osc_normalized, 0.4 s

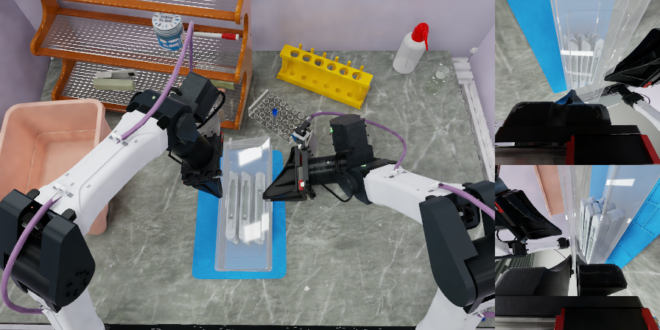R 299 -23 101, 0 95 -31, 1 -31 -95, 8. L 295 79 121, 0 -34 -94, -2 -94 34, 0. Camera 14 -5 845, 42 3 -91, 2 -100 -3

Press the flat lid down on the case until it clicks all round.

[-0.004, -0.003, -0.001, 0.006, 0.002, 0.003, 1.00, 0.009, -0.010, -0.177, 0.000, 0.001, 0.000, 1.00]
